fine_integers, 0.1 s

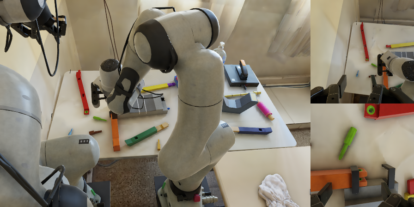R 428 59 52, 22 2 -98, 97 8 22, 87. L 312 223 530, 42 4 -90, 9 -100 0, 48. Camera -317 -1 922, 66 -13 -74, -12 -99 7
42791,5925,5199,20189,21988,2518,8720,31220,22274,53044,-30433,-1362,-6812,4758

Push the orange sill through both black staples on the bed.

43031,6255,3548,20499,21955,2182,8662,31219,22275,53053,-30425,-1362,-6813,4768
